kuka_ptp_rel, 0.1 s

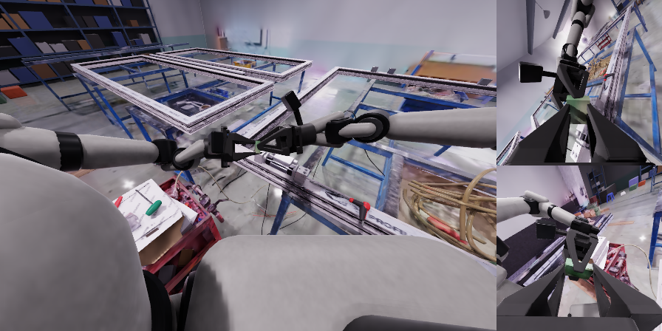R joints -75 68 -80 -123 86 7 -49, 360 29 435, -13 98 -16, 89 5 -45, 43. L joints -74 67 -94 -107 16 -62 -7, 352 37 430, 0 -100 0, -71 0 -71, 22. Torso joints 593. Base. Camera 65 61 661, 70 0 -72, 0 -100 0

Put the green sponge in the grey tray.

R: PTP_REL {A1 0.00, A2 0.00, A3 0.07, A4 0.00, A5 0.00, A6 0.01, A7 0.00}
R: GRIP(67.6)
L: GRIP(0.0)
